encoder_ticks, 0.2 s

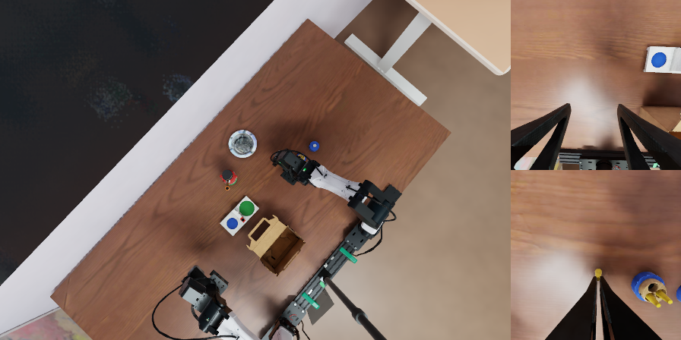R joints 5 109 63 -28 -1 0, 385 -221 28, 27 2 -96, 8 -100 0, 6. L joints 5 89 78 -64 1 6, 328 284 183, 25 1 -97, -1 -100 -1, 61. Camera 358 -5 1345, 10 -9 -99, -75 -66 -1
2107,3290,2766,1728,2038,2045,6,2109,3062,2937,1316,2062,2121,61

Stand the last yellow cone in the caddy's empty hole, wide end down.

2108,3289,2770,1727,2045,2051,3,2109,3062,2937,1316,2062,2121,61
